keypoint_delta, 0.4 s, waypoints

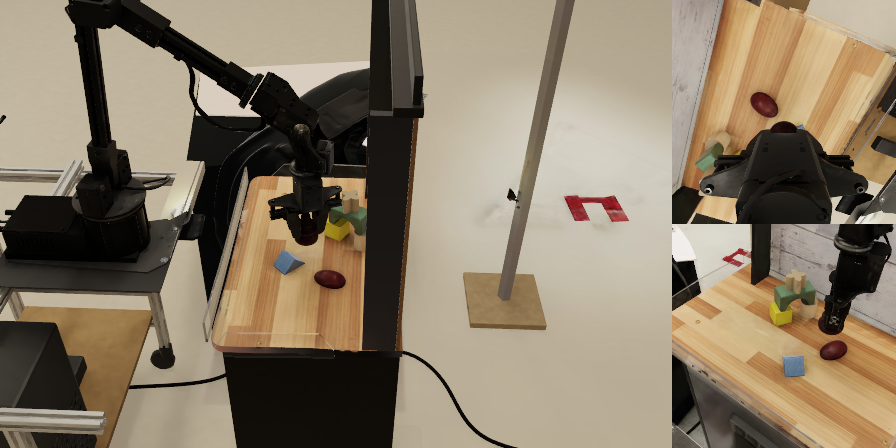R -40 609 760, 0 100 1, -95 1 -32, 27. Camera 712, 0 62 78, 100 0 0

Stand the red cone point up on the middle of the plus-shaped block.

R534477555487500499512500501
